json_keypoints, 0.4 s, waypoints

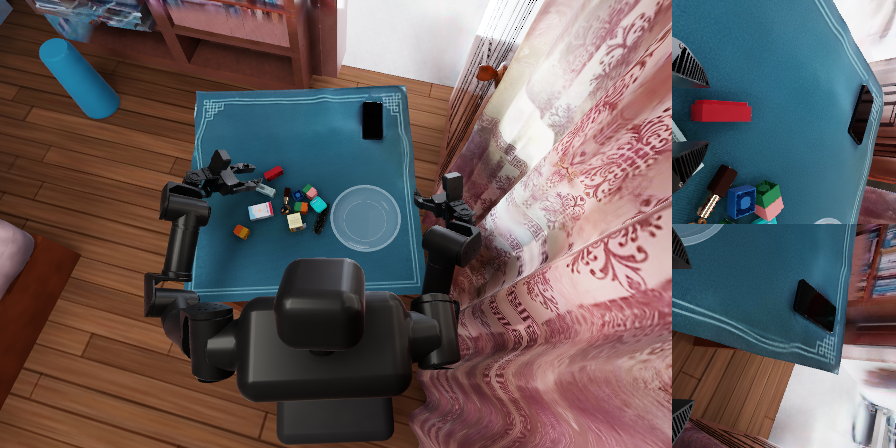R 472 -339 120, 77 21 -60, 26 -97 0, 94. L 552 227 78, 40 -68 -62, -86 -50 0, 45. Camera -26 -27 1259, 32 -1 -95, -4 -100 -1
{"right": {"points": [379.5, -364.2, 191.5, 457.5, -284.1, 119.5, 487.2, -394.6, 119.7]}, "left": {"points": [503.8, 308.6, 152.0, 523.4, 210.7, 77.9, 579.8, 243.5, 78.2]}}

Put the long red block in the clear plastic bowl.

{"left": {"points": [539.4, 256.4, 103.5, 556.8, 158.4, 29.1, 613.2, 189.6, 29.1]}}
